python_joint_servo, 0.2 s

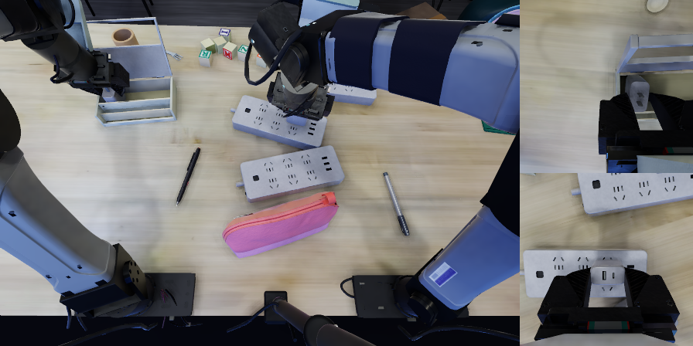R joints 36 110 81 -46 22 50, 376 -55 66, 42 -16 -89, -29 -96 3, 48. L joints 18 113 84 -42 4 14, 431 380 50, 32 4 -95, 8 -100 -2, 38. Camera 16 41 522, 40 -2 -91, 1 -100 3
right.servo_j([0.631, 1.920, 1.417, -0.809, 0.389, 0.875])
right.gripper.move(0.048)
left.servo_j([0.320, 1.979, 1.472, -0.738, 0.073, 0.237])
left.gripper.move(0.038)

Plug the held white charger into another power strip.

right.servo_j([0.630, 1.926, 1.417, -0.815, 0.379, 0.886])
right.gripper.move(0.068)
left.servo_j([0.320, 1.979, 1.465, -0.736, 0.079, 0.235])
left.gripper.move(0.012)
